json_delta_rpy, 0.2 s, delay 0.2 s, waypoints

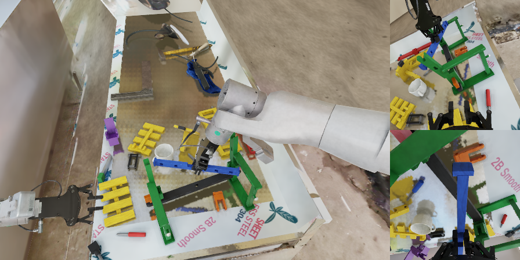R 502 10 143, 10 32 -94, -96 29 0, 9. L 430 264 140, 18 -90 -40, -92 0 -40, 18. Camera 121 71 694, 68 -10 -73, -15 -99 0

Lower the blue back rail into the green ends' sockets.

{"right": {"position": {"x": -2.2, "y": -0.8, "z": -27.8}, "rotation": {"roll": 0.3, "pitch": 0.5, "yaw": 0.4}, "grip": 0.00}, "left": {"position": {"x": 0.3, "y": 0.1, "z": 0.3}, "rotation": {"roll": 0.1, "pitch": 0.0, "yaw": 0.0}, "grip": 0.24}}
